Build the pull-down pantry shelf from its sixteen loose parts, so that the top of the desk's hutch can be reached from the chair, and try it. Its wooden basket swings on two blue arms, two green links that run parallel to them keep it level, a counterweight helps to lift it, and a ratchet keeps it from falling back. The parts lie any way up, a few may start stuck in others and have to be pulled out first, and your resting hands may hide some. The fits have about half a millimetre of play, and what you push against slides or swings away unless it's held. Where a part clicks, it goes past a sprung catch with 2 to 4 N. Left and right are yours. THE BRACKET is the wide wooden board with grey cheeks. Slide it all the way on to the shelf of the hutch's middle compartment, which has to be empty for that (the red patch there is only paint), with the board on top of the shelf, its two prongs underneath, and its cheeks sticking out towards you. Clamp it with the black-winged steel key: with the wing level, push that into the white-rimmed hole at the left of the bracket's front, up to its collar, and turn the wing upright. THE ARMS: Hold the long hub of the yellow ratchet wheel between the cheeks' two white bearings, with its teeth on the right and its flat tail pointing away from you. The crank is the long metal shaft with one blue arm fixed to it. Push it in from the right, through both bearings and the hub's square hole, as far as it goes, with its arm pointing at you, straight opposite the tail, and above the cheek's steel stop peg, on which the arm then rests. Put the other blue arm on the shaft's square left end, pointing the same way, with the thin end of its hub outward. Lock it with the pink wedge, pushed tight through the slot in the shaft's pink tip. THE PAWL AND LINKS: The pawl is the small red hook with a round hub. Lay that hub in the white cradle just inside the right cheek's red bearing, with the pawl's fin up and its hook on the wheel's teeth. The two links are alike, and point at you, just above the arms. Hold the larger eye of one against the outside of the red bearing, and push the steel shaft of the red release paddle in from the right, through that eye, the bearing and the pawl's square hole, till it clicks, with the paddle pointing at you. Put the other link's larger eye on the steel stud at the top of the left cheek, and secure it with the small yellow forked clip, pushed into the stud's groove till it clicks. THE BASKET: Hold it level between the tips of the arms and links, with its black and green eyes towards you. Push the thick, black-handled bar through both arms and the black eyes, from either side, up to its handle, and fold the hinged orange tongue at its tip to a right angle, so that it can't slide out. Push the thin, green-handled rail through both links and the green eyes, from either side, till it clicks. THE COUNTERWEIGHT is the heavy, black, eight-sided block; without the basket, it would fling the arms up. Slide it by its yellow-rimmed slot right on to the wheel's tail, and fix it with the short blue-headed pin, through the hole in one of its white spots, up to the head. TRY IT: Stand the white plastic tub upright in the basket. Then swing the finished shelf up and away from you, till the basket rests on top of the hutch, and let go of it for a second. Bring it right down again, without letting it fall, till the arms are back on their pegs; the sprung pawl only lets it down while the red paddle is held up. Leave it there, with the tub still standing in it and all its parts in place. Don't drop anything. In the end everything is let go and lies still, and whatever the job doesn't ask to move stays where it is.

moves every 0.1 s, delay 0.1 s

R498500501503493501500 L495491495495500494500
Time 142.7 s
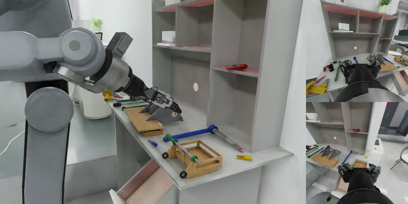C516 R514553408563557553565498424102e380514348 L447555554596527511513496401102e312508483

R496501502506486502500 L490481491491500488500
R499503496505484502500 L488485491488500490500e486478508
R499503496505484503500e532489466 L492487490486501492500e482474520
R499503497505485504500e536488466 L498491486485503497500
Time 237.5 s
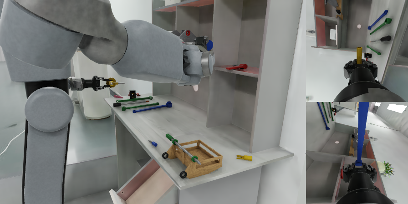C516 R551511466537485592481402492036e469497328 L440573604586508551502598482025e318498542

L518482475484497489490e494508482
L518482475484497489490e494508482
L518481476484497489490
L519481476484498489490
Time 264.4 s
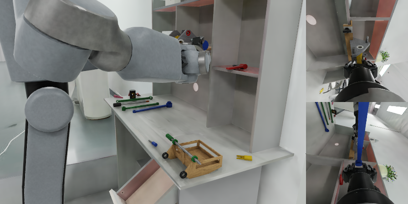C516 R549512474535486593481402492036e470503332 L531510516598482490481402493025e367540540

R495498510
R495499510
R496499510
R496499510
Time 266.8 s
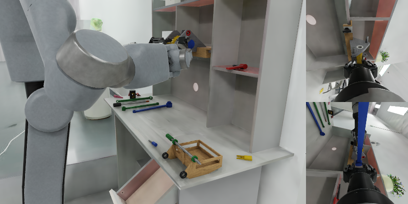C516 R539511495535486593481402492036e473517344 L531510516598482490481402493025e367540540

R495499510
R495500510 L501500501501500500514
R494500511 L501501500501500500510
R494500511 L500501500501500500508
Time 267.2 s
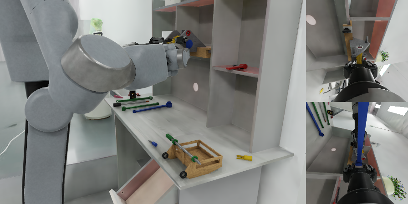C516 R538511499535486593481402492036e474519346 L531510516598482490481402493033e367540540

R495500510
R495500510
R495500510e498509509
R495499510e498509509
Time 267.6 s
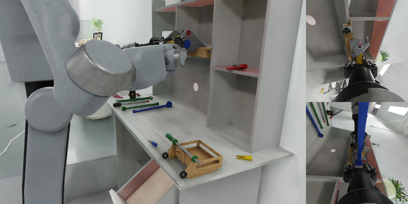C516 R536511503535486593481402492036e474521349 L531510516598482490481402492034e367540540

R495500509
R497500506
R497500506
R497500506
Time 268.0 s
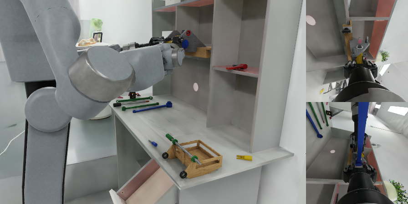C516 R535511505535486593481402492036e474524351 L531510516598482490481402492034e367540540

R496499506
R497499506
R497499507
R496500507
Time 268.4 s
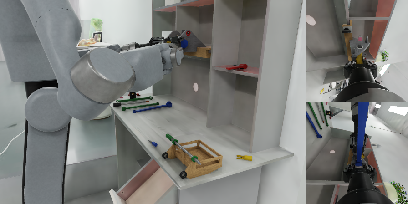C516 R534511506535486593481402492036e474524352 L531510516598482490481402492034e367540540

R500500500
R500500500
hold
hold
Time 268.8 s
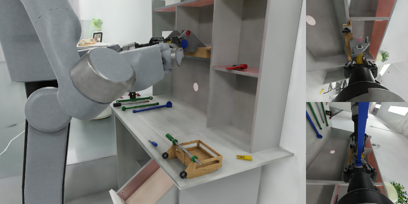C516 R534511506535486593481402492036e474524352 L531510516598482490481402492034e367540540

hold
R499499503500500499490
R498499505
R498499504
R500500500
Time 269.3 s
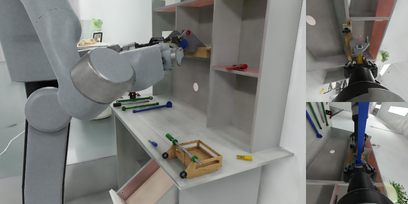C516 R534511506535485593480402492036e474524352 L531510516598482490481402492034e367540540

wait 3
R500500499
R500500497
R498500500
R497499503
R497499504
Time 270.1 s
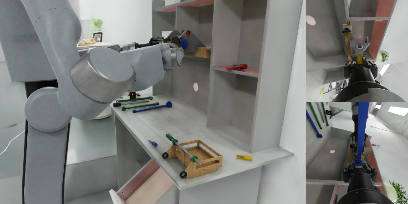C516 R535511506535485593480402492036e474524352 L531510516598482490481402492034e367540540

R496500505
R496500506
R495500507
R500500500
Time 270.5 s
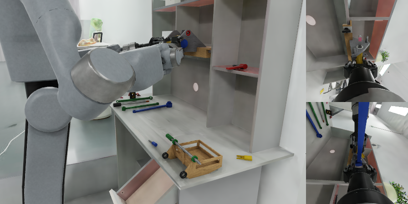C516 R534511506535485592480402492036e474524352 L531510516598482490481402492034e367540540

R500500500500500500490
hold
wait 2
R498500501
R497501501
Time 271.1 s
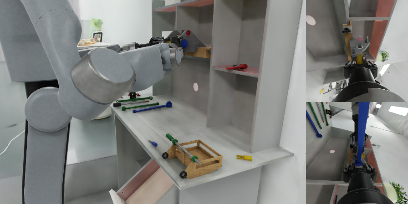C516 R534511507535485592480402492036e474525353 L531510516598482490481402492034e367540540

R497501502
R497501503
R497501503
R497501503
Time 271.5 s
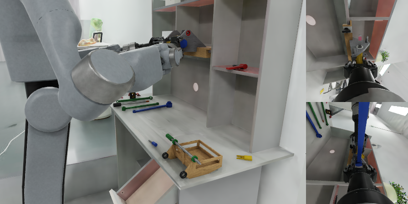C516 R534511507536485592480402492036e474525353 L531510516598482490481402492034e367540540

R497501503
R497500503
R497500502
R497500502
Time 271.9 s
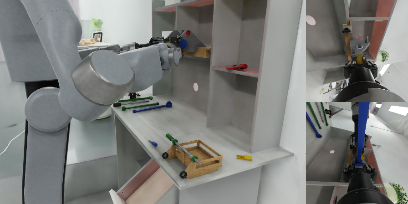C516 R534511508536485592480402492036e474525354 L531510516598482490481402492034e366539540

R497501501
R498501501
R498501501
R498501501
R498501501
R498501501
R498500501 L488502501
R498500501 L476505503
R498500501 L471506503
R498500501 L472505502501501501500
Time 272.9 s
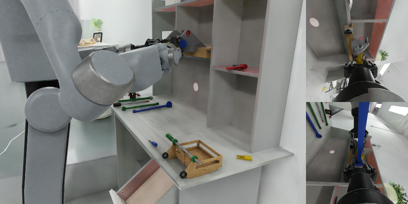C516 R534511508536485592480402492036e474525354 L524512517598482490481402492034e359536542

R498500501 L479513500504503505515
L484518499507504507515
L490525500510504509510
L493531499512505511500
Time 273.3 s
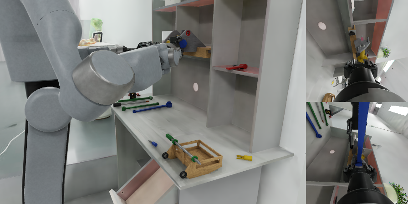C516 R534511508536485592480402492036e474525354 L517519517598491485489402485047e352530546

L495532502513505512500
L496533504513505512500e500488514
L498531508514504511500e503491512
L499532512514503511500
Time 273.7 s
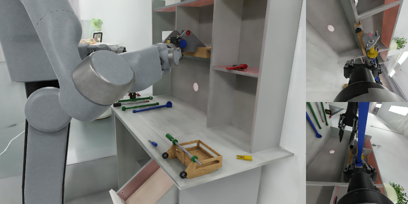C516 R534511508536485592480402492036e474525354 L514535517597513477505406467048e351523554

L499531514514503511500
L499532516514502511500
L501518511508501506500
L501517511508501505500
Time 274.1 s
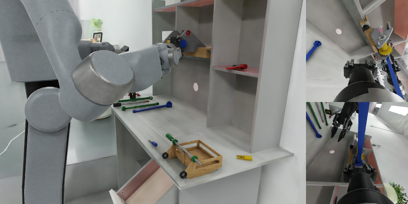C516 R534511508536485592480402492036e474525354 L514548523592532478517416448048e354519560

L500525516512501508500
L501518514509500506500
L502517515509500506500
L501525519512501508500
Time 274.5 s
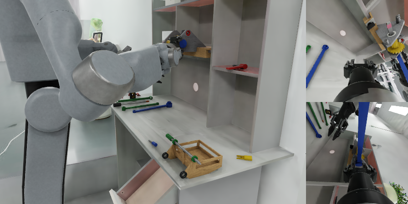C516 R534511508536485592480402492036e474525354 L513556528589543483524425438048e356518562

L502517516509500505500e508503501
L501517517509499506500e508505499
L501522521512499508500
L503516518510500505500
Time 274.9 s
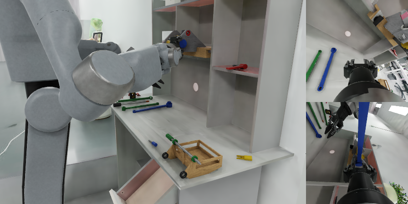C516 R534511508536485592480402492036e474525354 L513567538583556492532442425048e361519564

L502517517509500505500
L502522523512499507500
L502517519509498505500
L502517518509498505500
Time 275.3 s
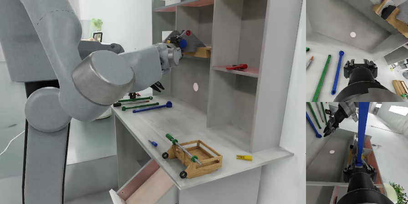C516 R534511508536485592480402492036e474525354 L514574545578562500536454419048e365519564

L502521524513498506500
L503515519510499505500
L502516519509499505500
L503519526513498506500e517501503
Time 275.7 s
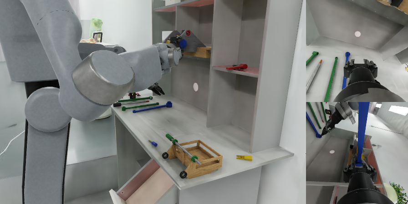C516 R534511508536485592480402492036e474525354 L514582554573567512541471414048e369521564

L501516519510498505500e514499504
L503514517509498504500
L505514520510498504500
L504515518508498504500
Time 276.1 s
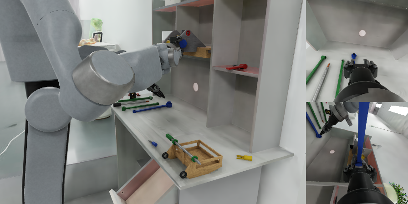C516 R534511508536485592480402492036e474525354 L515588563568569525545488411048e375522565

L502508511505498502500
L504507507503499501500e509497504
L507507506502500501500e511496505
L506507509502499501500
